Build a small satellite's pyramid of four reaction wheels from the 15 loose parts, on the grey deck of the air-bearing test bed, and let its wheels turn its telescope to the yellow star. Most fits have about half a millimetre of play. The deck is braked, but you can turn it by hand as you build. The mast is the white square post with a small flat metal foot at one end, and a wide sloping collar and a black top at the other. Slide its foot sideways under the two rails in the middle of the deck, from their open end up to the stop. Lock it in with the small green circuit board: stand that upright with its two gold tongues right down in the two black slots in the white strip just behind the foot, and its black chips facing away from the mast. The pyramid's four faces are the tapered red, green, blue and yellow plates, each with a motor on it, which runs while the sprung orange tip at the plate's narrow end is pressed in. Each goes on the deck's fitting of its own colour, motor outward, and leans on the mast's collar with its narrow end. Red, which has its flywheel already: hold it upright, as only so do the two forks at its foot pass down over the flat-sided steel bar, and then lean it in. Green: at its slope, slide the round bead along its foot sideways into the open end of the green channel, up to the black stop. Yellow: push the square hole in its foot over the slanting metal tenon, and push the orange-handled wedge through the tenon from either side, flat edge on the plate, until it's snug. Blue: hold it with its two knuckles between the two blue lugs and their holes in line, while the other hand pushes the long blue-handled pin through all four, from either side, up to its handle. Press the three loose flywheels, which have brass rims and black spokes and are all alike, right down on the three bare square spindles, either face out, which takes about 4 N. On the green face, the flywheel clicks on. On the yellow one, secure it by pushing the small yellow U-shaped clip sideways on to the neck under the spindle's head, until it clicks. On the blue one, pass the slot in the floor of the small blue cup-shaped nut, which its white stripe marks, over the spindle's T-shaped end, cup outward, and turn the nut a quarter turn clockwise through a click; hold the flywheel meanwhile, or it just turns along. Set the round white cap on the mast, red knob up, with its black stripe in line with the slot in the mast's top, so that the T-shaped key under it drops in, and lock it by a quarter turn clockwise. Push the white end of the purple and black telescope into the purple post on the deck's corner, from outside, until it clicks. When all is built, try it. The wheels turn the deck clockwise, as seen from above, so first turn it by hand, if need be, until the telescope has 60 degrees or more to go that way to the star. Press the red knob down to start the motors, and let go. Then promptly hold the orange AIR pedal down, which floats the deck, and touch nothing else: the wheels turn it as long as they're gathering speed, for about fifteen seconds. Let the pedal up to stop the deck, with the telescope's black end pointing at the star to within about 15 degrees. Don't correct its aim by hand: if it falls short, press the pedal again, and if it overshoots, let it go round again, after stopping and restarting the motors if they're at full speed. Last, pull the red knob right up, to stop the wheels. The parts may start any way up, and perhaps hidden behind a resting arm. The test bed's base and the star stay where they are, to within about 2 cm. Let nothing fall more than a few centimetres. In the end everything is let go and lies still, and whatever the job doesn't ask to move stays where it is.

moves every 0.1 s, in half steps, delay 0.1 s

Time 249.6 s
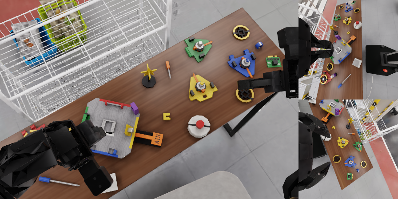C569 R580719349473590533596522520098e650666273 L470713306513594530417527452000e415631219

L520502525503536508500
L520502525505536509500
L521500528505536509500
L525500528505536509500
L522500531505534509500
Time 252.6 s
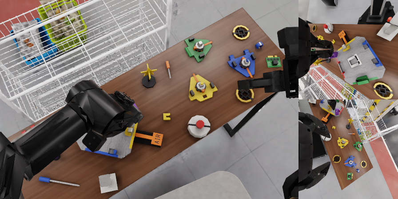C569 R580719349473590533596522520098e650666273 L495738330523594525425500566000e441638257

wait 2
L499500508
L494500515500498500500
L489500521500486500500
L487500527502478501500
L477500536501470503500
L473500541501464503500
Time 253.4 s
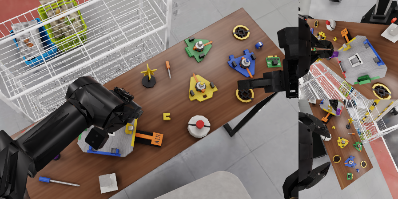C569 R580719349473590533596522520098e650666273 L494738334520594528418501558000e442639258

L466500540502462501500
L465500538500462500500
L460502535502460501500
L458502533501460503500e504526500
L454502527499462502500
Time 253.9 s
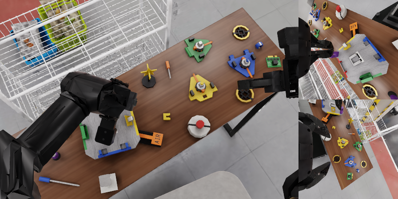C569 R580719349473590533596522520098e650666273 L487738343510594533404501527000e445644260

L453502524500462500500
L450502521502462501500
L447502517501460503500
L447502513499460502500
L447502508500460500500
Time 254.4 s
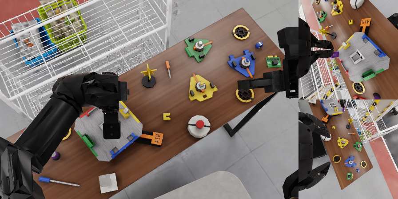C569 R580719349473590533596522520098e650666273 L477738348498594534400501493000e445649259

L445502503501460503500
L446502500499462502500
L453504494500464500500
L448504489499462502500
L452504485499462502500
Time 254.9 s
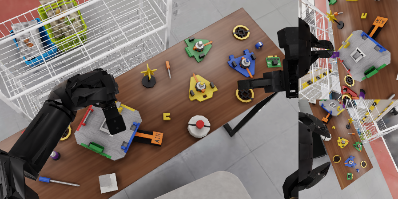C569 R580719349473590533596522520098e650666273 L465737349486594532409500459000e442653256

L457504483500462500500
L457504478500462500500
L457504474500462500500
L462504471498462499500
L464504468497462501500
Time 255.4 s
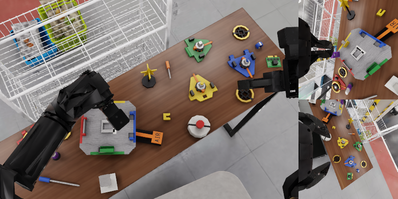C569 R580719349473590533596522520098e650666273 L454737344476594526428501431000e438657251

L467504465499464502500
L470504462500464500500
L474504459498462499500
L477504460498466499500
L487504473498480499500
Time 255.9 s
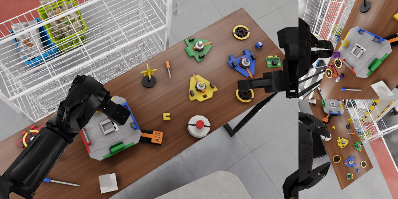C569 R580719349473590533596522520098e650666273 L447737336469594516455501411000e435661247

L490504477498482499500e493494495
L491504475497480501500e494492498
L489504474498482504500
L492504477499486502500
L494506482498492499500
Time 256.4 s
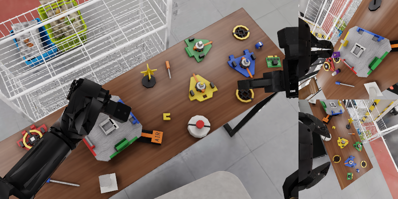C569 R580719349473590533596522520098e650666273 L445737331467594511471501404000e434662246

L494506482498490499500
L493504480498488499500e496488500
L494506478497486501500e495484502
L492502482497490501500
L496504488
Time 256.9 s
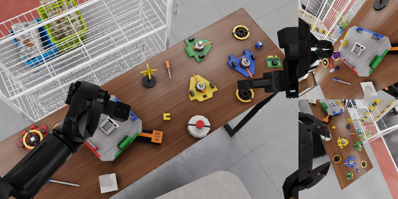C569 R580719349473590533596522520098e650666273 L444738328466594508480501402000e433660245

L497504492
L498502495
L499502493
L499502493
L498502495
L498502495
L497502497
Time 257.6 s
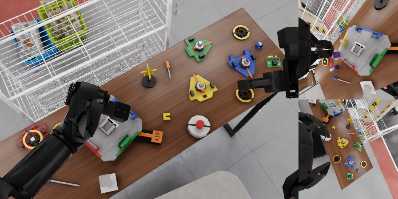C569 R580719349473590533596522520098e650666273 L443738327466594507481501402000e433660245

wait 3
L504490502
L507476505
L519454495502500496500
L532438485505500493500
L533456466508496480540e461468464
L536480450511492468540e450478443
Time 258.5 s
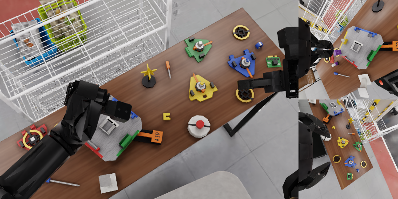C569 R580719349473590533596522520098e650666273 L447731322471596505484500401003e430658243

L516488466508494481536
L521498470507496479517
L525504460508494469506
L517508453508490464500
L524506458509490463500
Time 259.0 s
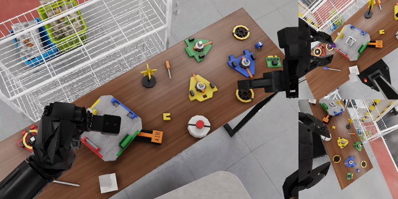C569 R580719349473590533596522520098e650666273 L451731310495600508493508401041e420657228

L520508461507490462500
L518508462504490463500e481506430
L515508463504490465500e484502433
L513508462504490465500
L516512461502490464500
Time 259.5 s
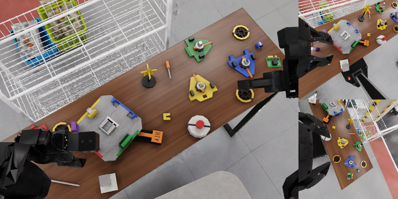C569 R580719349473590533596522520098e650666273 L456735297528595511506510401041e415660209

L511514461501488466500
L512516460501490466500
L514518456500490463500
L512520460498492469500
L509520467498494478500
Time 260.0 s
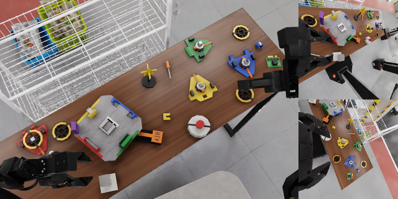C569 R580719349473590533596522520098e650666273 L461739285557581513517504401041e415662194

L510514476501494483500
L507510483501496487500
L508510490501498492500
L508510497
L508508497502498496500
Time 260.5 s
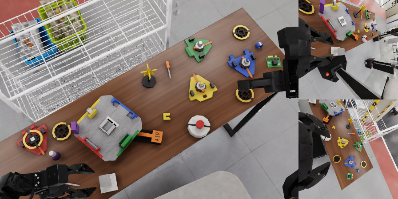C569 R580719349473590533596522520098e650666273 L463743278567573514520500402041e416663189

L507506499502498496500
L507508499502498496500
L507506499502498496500
L507506499
L503502503
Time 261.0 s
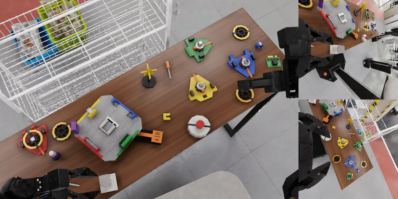C569 R580719349473590533596522520098e650666273 L465745276569571514521499402041e416664188

L502498505
L501496507
L501496507
L501496509
L501496509
L501496507
L502498505
